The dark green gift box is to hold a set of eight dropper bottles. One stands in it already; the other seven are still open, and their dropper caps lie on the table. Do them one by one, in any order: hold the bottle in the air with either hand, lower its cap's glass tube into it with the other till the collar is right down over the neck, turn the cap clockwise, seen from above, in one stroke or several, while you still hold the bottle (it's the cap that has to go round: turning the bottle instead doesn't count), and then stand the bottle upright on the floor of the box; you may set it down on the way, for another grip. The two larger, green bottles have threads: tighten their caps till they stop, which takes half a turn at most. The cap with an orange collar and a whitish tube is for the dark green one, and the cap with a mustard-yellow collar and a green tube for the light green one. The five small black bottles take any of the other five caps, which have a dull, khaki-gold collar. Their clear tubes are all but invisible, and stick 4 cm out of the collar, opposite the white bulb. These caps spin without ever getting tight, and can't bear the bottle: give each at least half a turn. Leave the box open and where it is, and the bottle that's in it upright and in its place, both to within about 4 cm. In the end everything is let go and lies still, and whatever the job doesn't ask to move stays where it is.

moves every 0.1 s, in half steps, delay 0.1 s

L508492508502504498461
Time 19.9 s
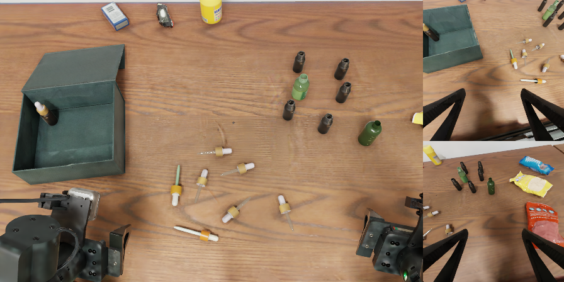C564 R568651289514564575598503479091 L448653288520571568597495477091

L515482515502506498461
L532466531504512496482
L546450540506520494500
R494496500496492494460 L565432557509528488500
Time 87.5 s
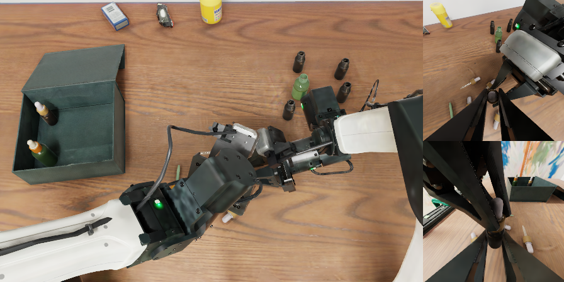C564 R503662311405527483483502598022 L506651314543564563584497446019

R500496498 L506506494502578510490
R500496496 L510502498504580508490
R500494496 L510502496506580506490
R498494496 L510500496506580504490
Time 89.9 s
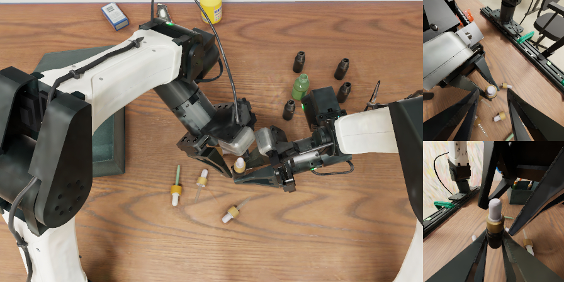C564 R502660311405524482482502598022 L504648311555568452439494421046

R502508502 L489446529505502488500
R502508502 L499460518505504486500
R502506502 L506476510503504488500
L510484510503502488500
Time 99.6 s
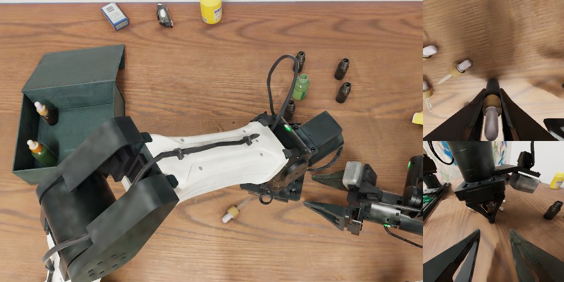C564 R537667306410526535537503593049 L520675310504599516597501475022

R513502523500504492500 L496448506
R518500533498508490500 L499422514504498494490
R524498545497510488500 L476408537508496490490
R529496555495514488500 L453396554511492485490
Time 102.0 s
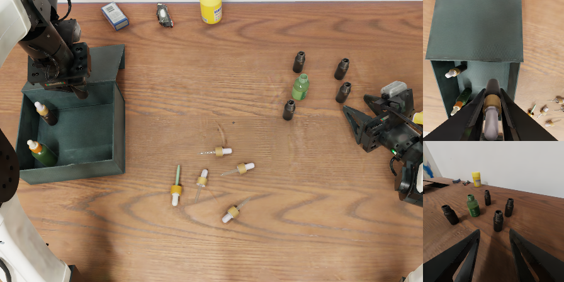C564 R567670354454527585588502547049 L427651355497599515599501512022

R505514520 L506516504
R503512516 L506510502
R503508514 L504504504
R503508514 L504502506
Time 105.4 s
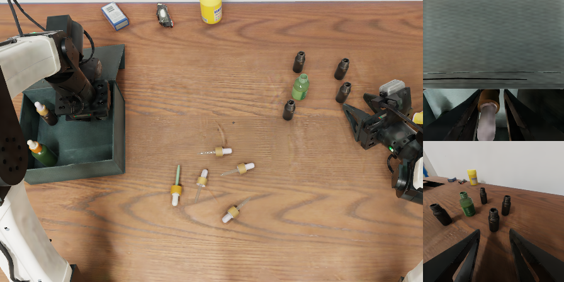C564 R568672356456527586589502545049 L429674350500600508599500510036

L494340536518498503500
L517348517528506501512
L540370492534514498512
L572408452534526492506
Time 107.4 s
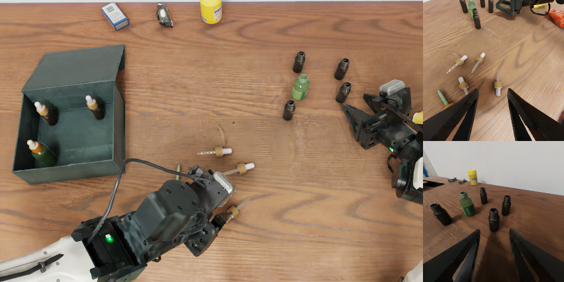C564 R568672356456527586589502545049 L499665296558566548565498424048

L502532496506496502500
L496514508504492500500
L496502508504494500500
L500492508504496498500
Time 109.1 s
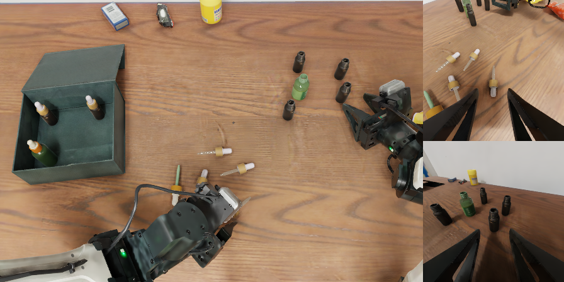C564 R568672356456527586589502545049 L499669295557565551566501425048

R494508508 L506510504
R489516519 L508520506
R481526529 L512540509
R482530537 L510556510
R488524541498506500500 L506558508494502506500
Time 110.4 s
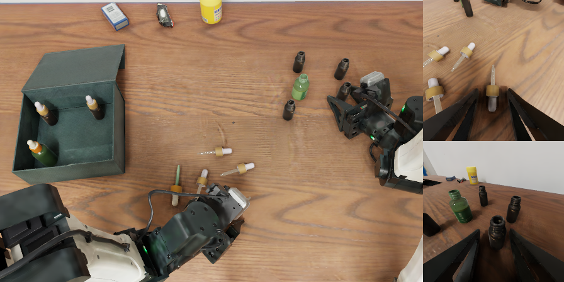C564 R562677365455526585589501546049 L503679298557565551566500425048

R504504502
hold
hold
hold
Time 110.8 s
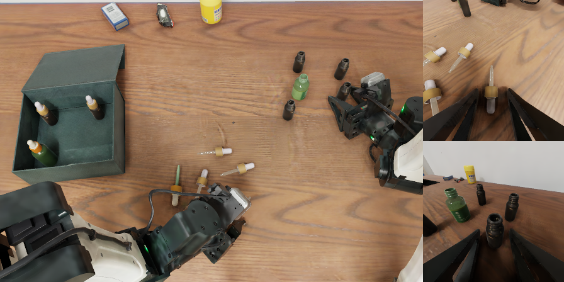C564 R563677365456527586589502545049 L503679298557565550565500424048

hold
R500498500500500500460 L500500502500500500461
R500498500500500500460 L500500502500500500461
R500498500500500500482 L500500500500500500483
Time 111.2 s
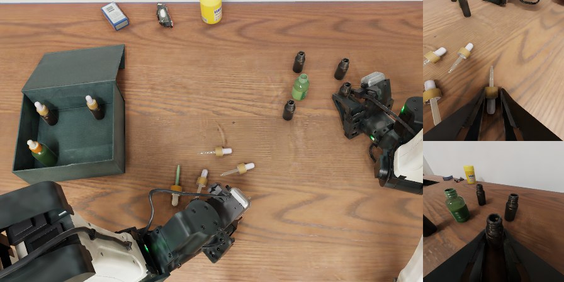C564 R563677365457527586589502545022 L503679298557565550565500424019

R500498500500500500489 L500500500500500500491
R500498500500500500489 L500500500500500500491
R500498500500500500489 L500500500500500500491
R500490498 L500488502
R502478496 L500476506
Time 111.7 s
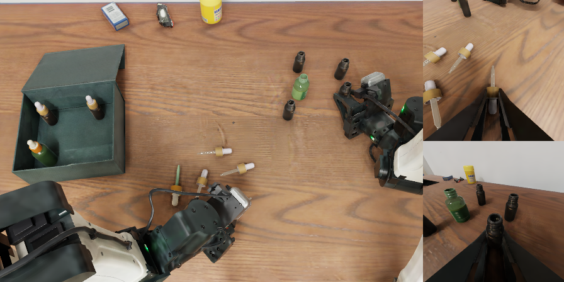C564 R563677365457527586589502545022 L503679298557565549565500424019

R502460492 L498450510
R504442490 L499426514
R493424476504490500490 L503404520492494490490
R480416465506482500490 L503398520479488487490
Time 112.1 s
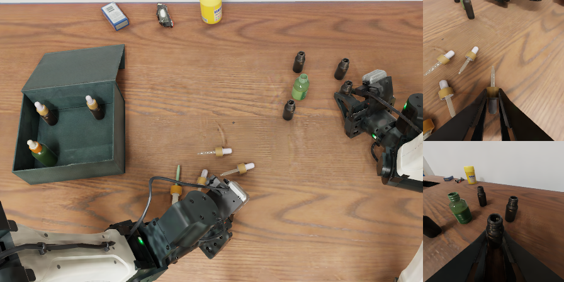C564 R562674364456529585589504545022 L501673299554569548566500425019

R447434440506464498490 L515406523457472478490
R424452426508450498490 L525420525439460471490
R408470412508440498490 L527438525422446468490
R395474407510434498490 L525450521412440470490
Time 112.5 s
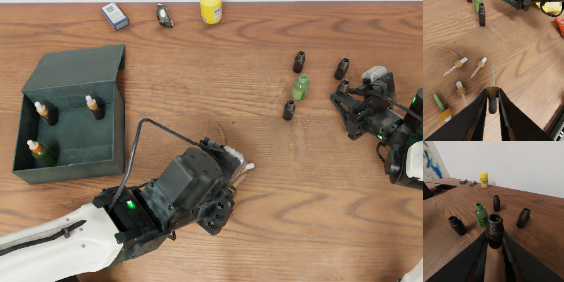C564 R554667355442530575580507559022 L502658305551577538578478442019

R387470403514428499490 L521456515409434472490
R389468403516428499490 L519450513409432472490
R393468401518428501490 L517444511411428474490
R395466401520428501490 L512440509411426476490
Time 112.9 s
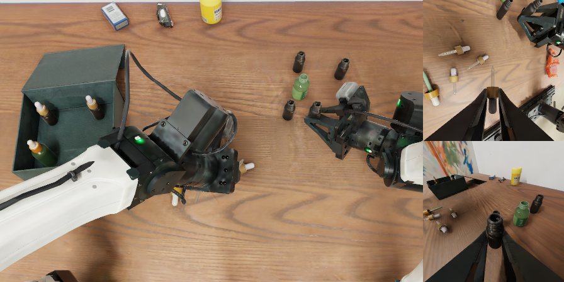C564 R537667342420531551556511582022 L503652310548586517588453489019

R397464401522430503490 L510436508411426480490
R399458409528430505490 L508434508411424482490
R404454421532432506490 L506430508411424484490
R406452426536434508490 L504426506411424486490
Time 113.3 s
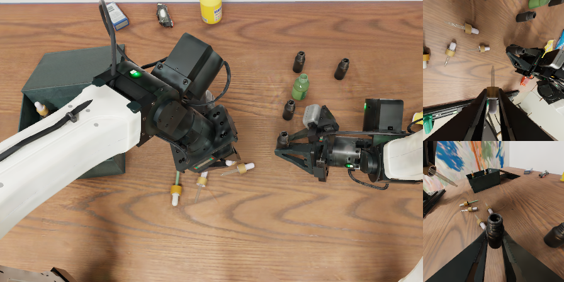C564 R520667325407532518524518595022 L502642312550586497579456543019

R417454436537440510490 L502428504415426490490
R427456443537446512490 L504430504420430492490
R444460459535456514490 L512456493434446493490
R454466468529466515490 L519482485446462495490
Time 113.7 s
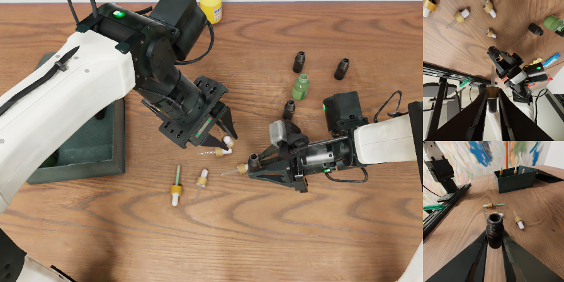C564 R508664314405531492495512599022 L501631315557581484555477580019

R467474478523474515490 L523508475460480498490
R475480481515482513490 L521522471474492499490
R485484489511488512490 L517522471482498501490
R494486492507492512490 L514526467486502501490
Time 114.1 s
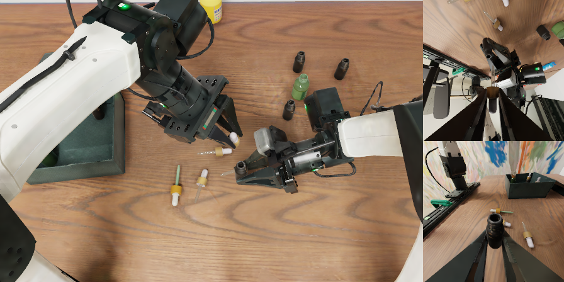C564 R503662311406530484485505599022 L503632314560577479549486586019

R496486496504496510490 L509524470486502503490
R496486498504496510490 L503520474486500503490
R498486496502496510490 L501516478488500503490
R496486496502496510490 L501516478488500503490
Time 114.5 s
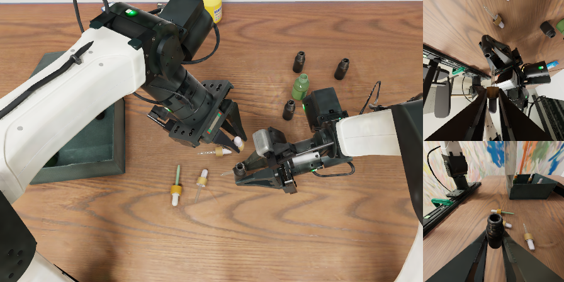C564 R503662311406529484484504599022 L504633313560577478550486586019

R498488498502498508490 L501516478488500503490
R498492498 L501516478488500503490
R500496498 L501512484490498502490
L502508490494498502490
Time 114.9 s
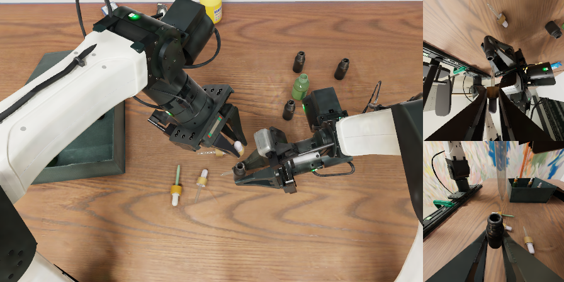C564 R503661310405526483483503598022 L505635311559577475550490586019

L500504494
hold
hold
hold
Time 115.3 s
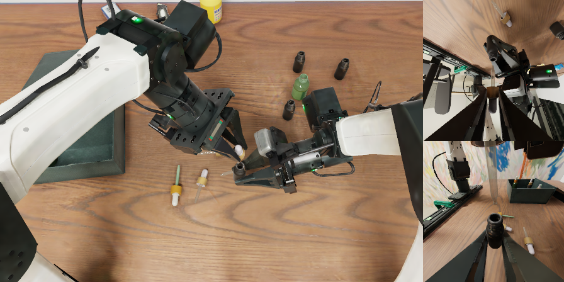C564 R503661310405526483483502598022 L505635310559577474549492587019

hold
R496502500 L500510502
R494502498 L500520502498502500490
R494502496 L500516500
R498502494 L500510502
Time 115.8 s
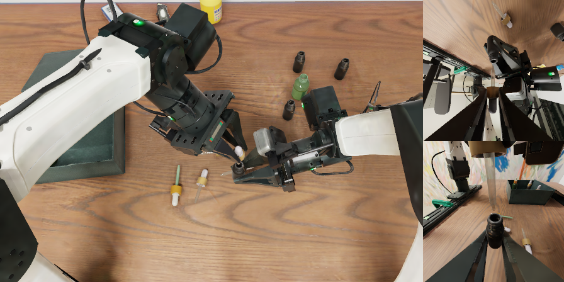C564 R502660311405526483482500598022 L505637310558577473549493587019

R500504492494500498490
R502504492
R502504494
R500502494
R500502494
R500502496
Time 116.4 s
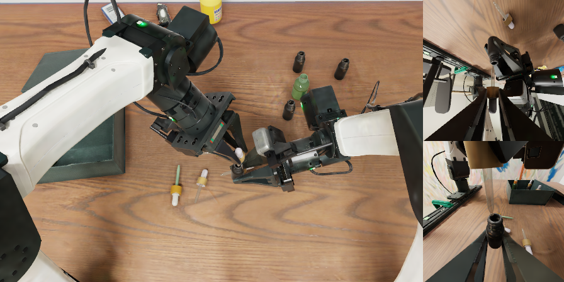C564 R502660311405526483482501598022 L505638310558576473549493587019

R502502498
hold
hold
hold
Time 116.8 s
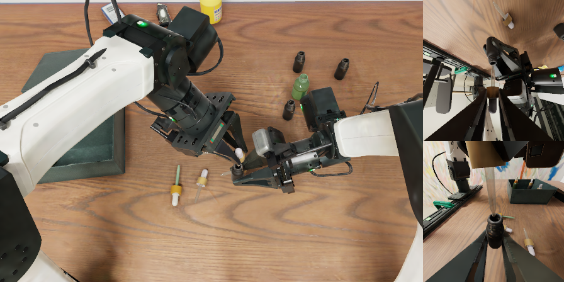C564 R502661310405526482482502598022 L505638310558576473550493586018

hold
L500504502498498502490
L500510502
L500512502496498502490
L500514502494498504490
L500518500492498504490
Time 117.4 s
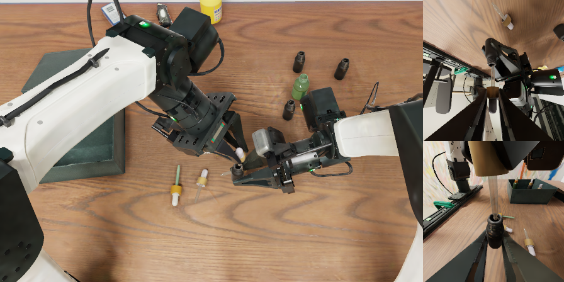C564 R502661310405526482482503598022 L505640310558576472550494586018

L500514500494498504490
L500512500494498504490
L500514500494498504490
L500514502494498504490
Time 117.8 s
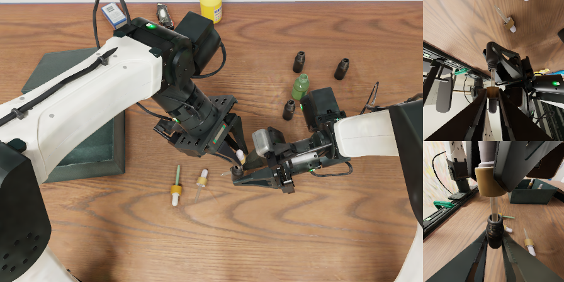C564 R502661310405526482482502598022 L505642310557577470550497587018

L498514502
L498514502
L498512500
L498516498
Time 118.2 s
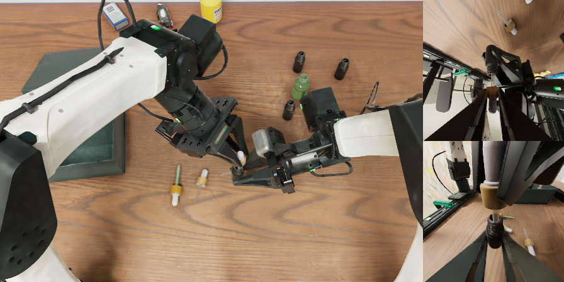C564 R502661310405526482482502598022 L505644311556577469550498587018

L498520496
L496520496
L496520498
L498520498
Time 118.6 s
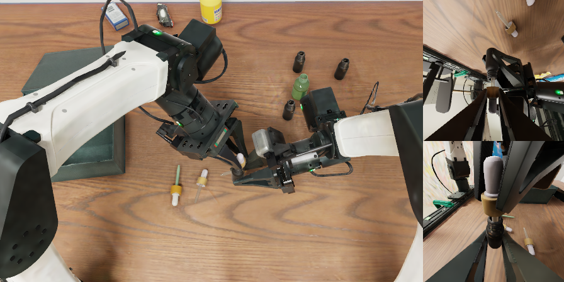C564 R502661310405526482482502598022 L505646311556577469550498587018

L498520498
L498520498
L496520498
L496520498
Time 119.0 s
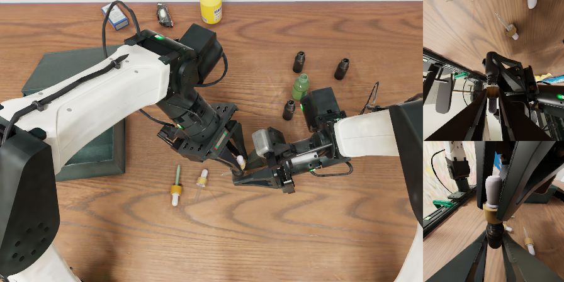C564 R502661310405527483483502598022 L505649311556577469550498587018

L496522496
R498496500 L498522496
R498496500 L498520496
L498514496
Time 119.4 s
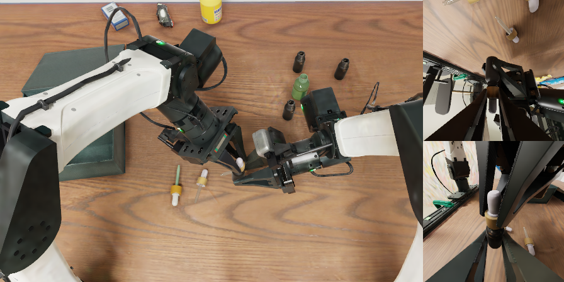C564 R502661310405526483483502598022 L505651311556577469550498587018

L498508498
L498506498
L498506498
L498506498
L498506498
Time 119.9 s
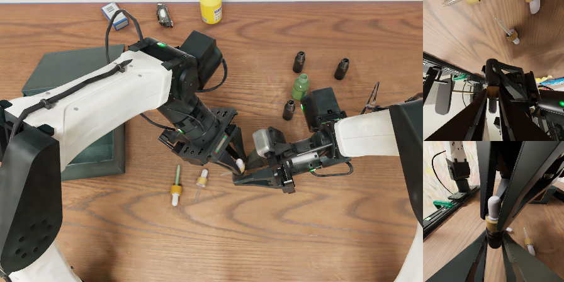C564 R502661310405526482482502598022 L505652311556577469550499587018

L498504498
hold
hold
hold
L500490504500500500524
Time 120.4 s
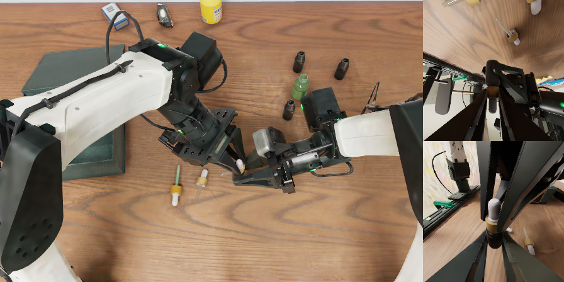C564 R502661310405526482482502598022 L505652311556577469550499587018

L500480510502500500524
L499472514504498498528
L499464518508498496513
L489448523510500496506
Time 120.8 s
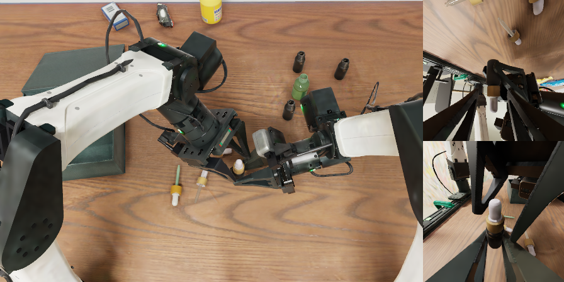C564 R502661310405526482482502598022 L505652310556577468549500587053

L479432525510500496500
L477422529516504495500
L479418527520508493500
L488436511538528496500
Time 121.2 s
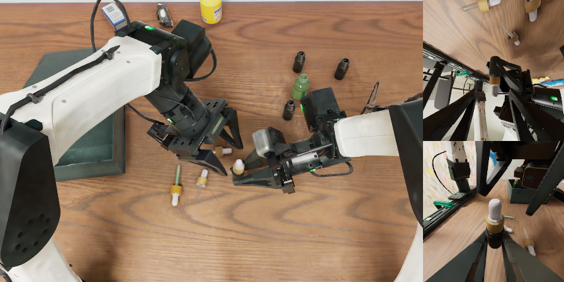C564 R502661310405526482482502598022 L501645312555577467548504588053

L494456498554544501500
L498460492576560506500
L504458490593574510500
L500460492603580513500
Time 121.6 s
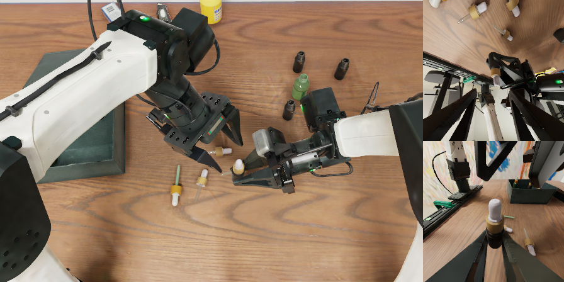C564 R502661310405526482482502598022 L502640311548585477568481571053

L492472492607582519500
L486482493609582525500
L482486493611580527500
L480490495616576528500
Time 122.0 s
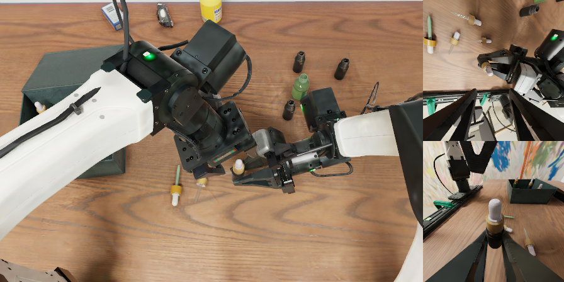C564 R502661310405526482482502598022 L504638307540591506589459520053

L476492499618572530500
L474494501614562533500
L470494505610554535500
L473504513596536535493
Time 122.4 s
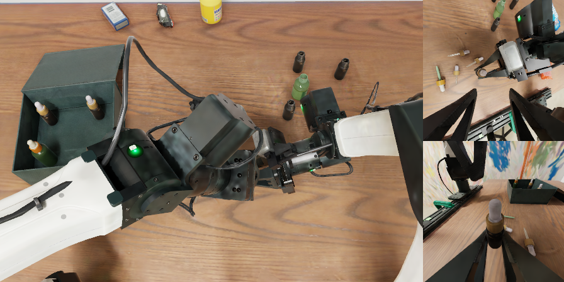C564 R502661310405526482482502598022 L505640303543581541589470465053

L475512521584522536493
L486514541560494531500
L497508556539474522500
L501514558527468515492
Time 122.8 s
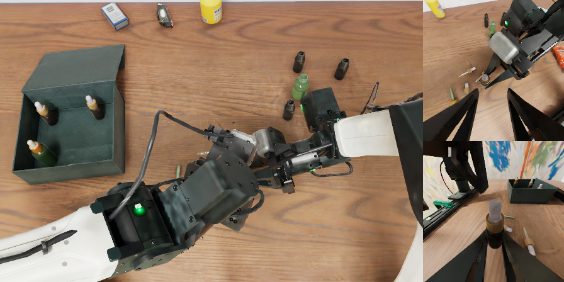C564 R502661310405526482482502598022 L505646306536571561588495453047

L502514550518470507492
L504500536516478499500
L503496528514486497500
L501486520512490495500
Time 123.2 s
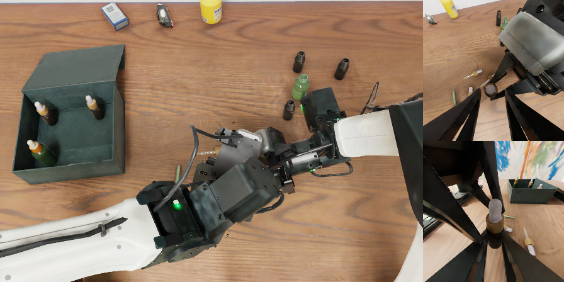C564 R502661310405526482482502598022 L506651311527570567593500462040

L497488512508494500500
L494490510506494502500
L494490510508494502500
L494490510508496502500
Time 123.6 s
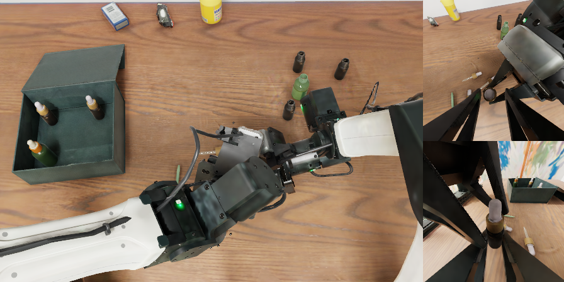C564 R502661310405527483482502598022 L506651312527568568593499464040

L494490508506496502500
L494490506506496502500
L496492506
L498492504
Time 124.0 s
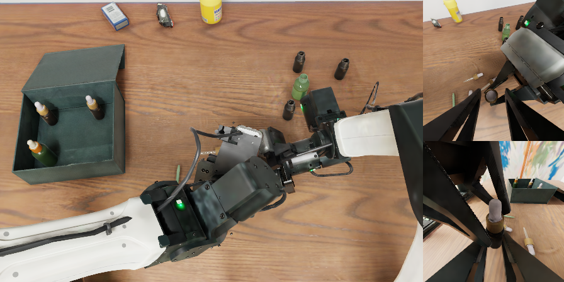C564 R502661310405526482482502598022 L506650313525567570594501466040

L500494502
L502496500
L502496500
L502496498
